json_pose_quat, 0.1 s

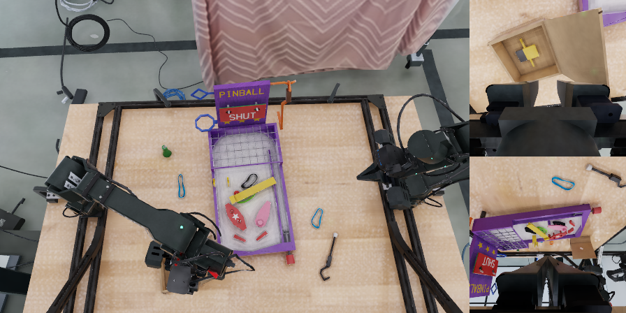R -7 -285 221, 0 72 -69, -100 1 1, 0. L -198 148 116, -20 7 -98, -19 -98 -3, 25. Camera -312 22 997, 43 1 -90, -2 -100 -2
{"right": {"position": [-0.007, -0.285, 0.221], "rotation": [0.276, -0.646, 0.655, 0.278], "gripper": 0.000}, "left": {"position": [-0.198, 0.148, 0.116], "rotation": [0.025, -0.990, 0.094, 0.101], "gripper": 0.025}}

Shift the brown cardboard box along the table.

{"left": {"position": [-0.210, 0.159, 0.103], "rotation": [0.046, -0.942, 0.314, 0.107], "gripper": 0.026}}
